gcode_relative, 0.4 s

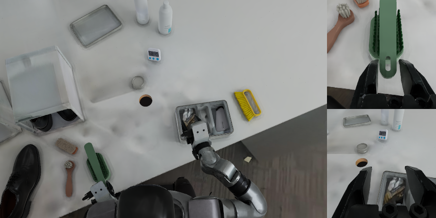R 290 -129 217, 90 27 -36, 28 -96 0, 44. L 94 195 75, 68 33 -66, 43 -90 -1, 26. Camera 34 -37 1066, 33 0 -94, -4 -100 -1

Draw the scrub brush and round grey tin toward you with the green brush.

T2 G91 G1 X9.0 Y2.6 Z25.9 A0.9 B-2.6 C-0.5 S0.0
